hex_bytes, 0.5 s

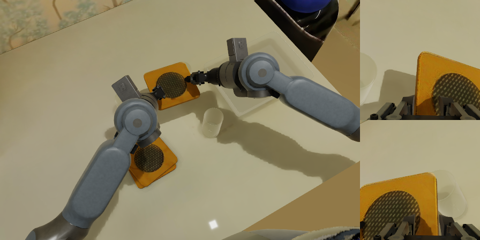R 34 807 505, -52 75 40, 85 40 34, 32. L -80 805 457, 6 75 66, 83 -40 38, 32. Camera 971, 0 91 41, 100 0 0

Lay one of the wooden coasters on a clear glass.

ADDAFD8E47FE7F0803B5B972A6CAEF7FF7FB806B4F
